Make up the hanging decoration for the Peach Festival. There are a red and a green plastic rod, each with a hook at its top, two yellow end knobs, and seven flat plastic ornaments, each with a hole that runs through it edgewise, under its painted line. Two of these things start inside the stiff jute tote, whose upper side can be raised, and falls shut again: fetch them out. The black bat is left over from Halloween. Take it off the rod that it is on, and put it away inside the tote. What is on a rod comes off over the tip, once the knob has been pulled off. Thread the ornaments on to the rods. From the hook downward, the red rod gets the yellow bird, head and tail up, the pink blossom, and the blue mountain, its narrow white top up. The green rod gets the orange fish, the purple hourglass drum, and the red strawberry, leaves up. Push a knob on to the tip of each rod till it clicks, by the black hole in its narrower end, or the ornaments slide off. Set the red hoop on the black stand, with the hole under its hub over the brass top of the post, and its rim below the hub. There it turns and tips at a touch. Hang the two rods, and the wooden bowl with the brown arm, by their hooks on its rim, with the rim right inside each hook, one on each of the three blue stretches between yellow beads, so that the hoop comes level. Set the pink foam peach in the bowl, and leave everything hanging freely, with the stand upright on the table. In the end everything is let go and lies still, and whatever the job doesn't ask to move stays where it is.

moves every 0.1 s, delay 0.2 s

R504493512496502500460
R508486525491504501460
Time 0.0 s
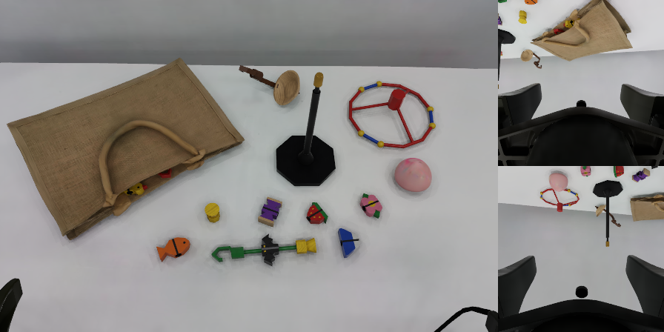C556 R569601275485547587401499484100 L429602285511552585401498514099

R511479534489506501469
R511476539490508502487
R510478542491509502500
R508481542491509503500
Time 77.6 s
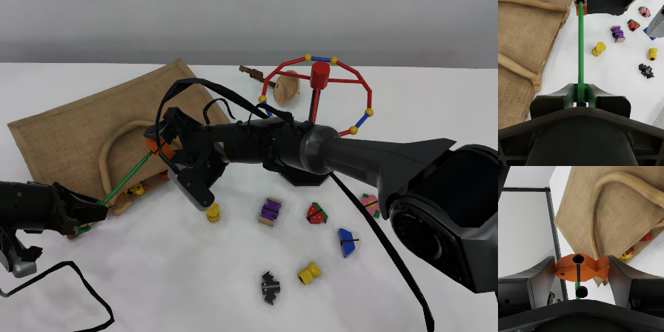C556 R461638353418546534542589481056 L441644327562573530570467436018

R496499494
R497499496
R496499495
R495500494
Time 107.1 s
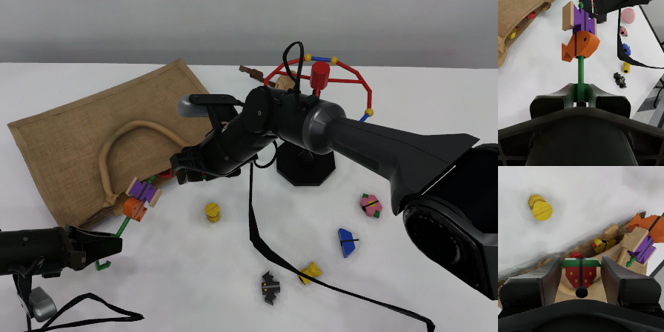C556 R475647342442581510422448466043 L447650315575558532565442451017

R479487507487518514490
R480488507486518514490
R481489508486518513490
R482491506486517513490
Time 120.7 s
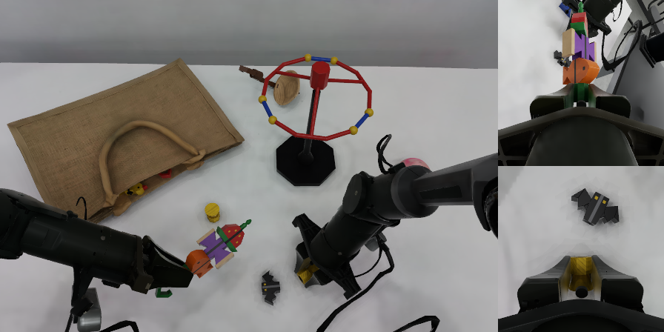C556 R522674305467594488451494587021 L477641299578562493543438434017

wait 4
R501484502
R501469503502500501490
R493457509508498504490
R485452515513496507490
R479451520517495510490
R476450522520493511490
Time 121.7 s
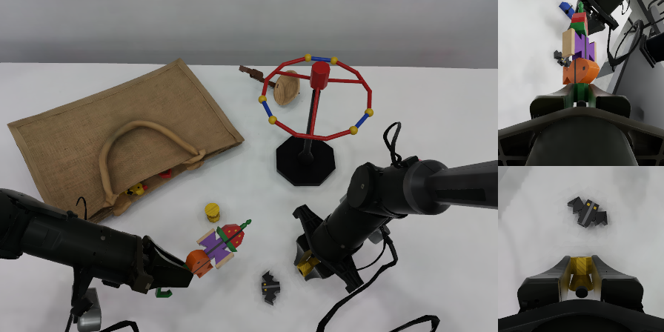C556 R520665307465593492451488586021 L477641299578562493543438434017

R473449525522493512490
R472447528523494513490
R472448527523494513490
R472449525522494513490
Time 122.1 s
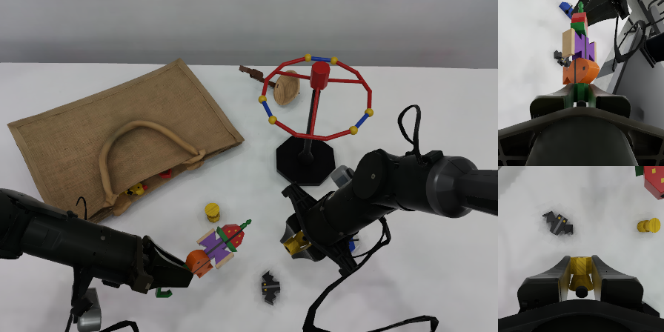C556 R515654311457590504447471579021 L477641299578562493543438434017

R477463516516496509490
R483476509510498505490
R487486503505500503490
R489489501504500502490
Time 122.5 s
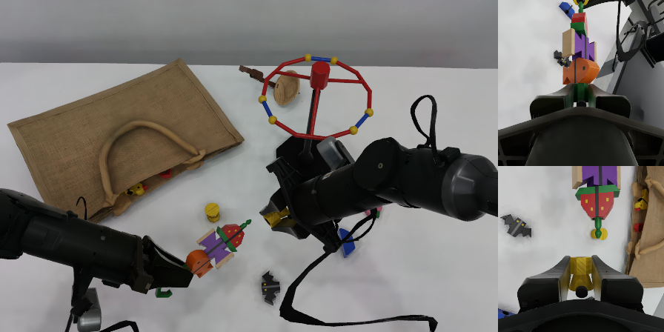C556 R506641318445581520447448567021 L477641299578562493543438434017

R489489501503501502490
R490489502503501503490
R493489503503501502490
R495490505503500502490
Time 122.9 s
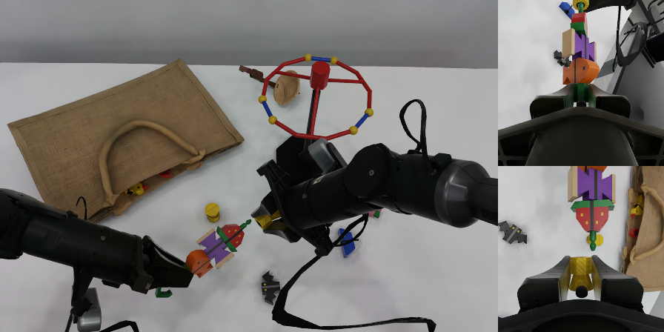C556 R503641317445581521446447565021 L477641299578562493543438434017

R496490506503501502490
R497490506503500502490
R497490506503500502490
R497490505503500502490
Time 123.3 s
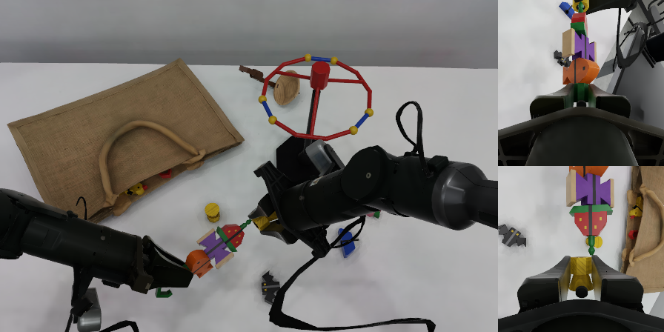C556 R503640316445581521447446565021 L477641299578562493543438434017

R497491505503500501490
R498494504
R500497502
R500499500
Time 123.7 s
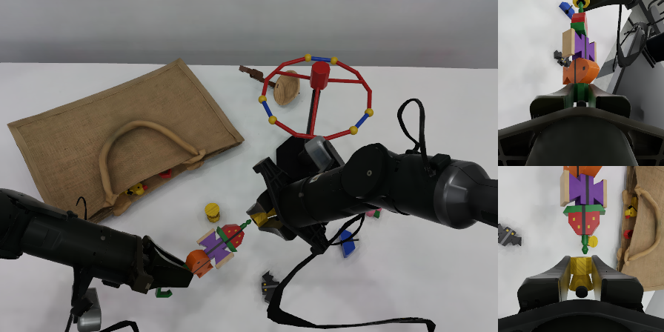C556 R502639317444579523447444564021 L477641299578562493543438434017

hold
hold
hold
hold
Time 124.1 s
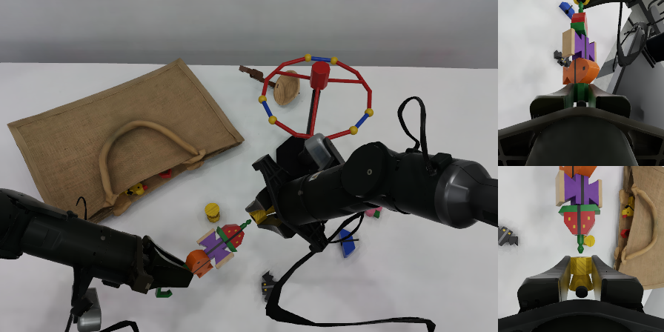C556 R502638318443579523448444564021 L477641299578562493543438434017

R499499500
R498499499
R498499499
R498500498
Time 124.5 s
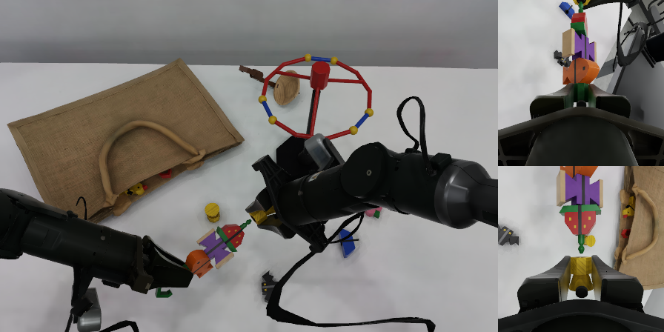C556 R502638318444579523447444564021 L477641299578562493543438434017

R497500498
R497500498
R496501497
R496501496500501500490
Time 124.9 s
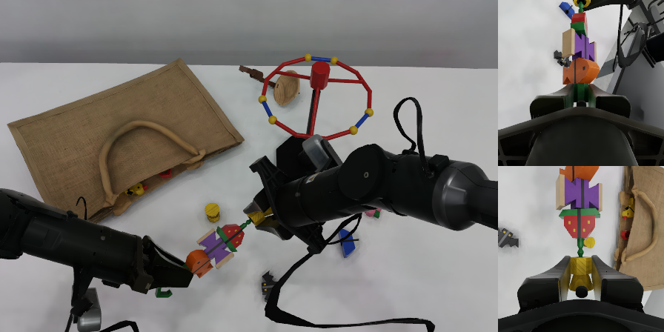C556 R501638317444579523447444564021 L477641299578562493543438434017

R495501495
R495502493499501501490
R495503492
R495503490
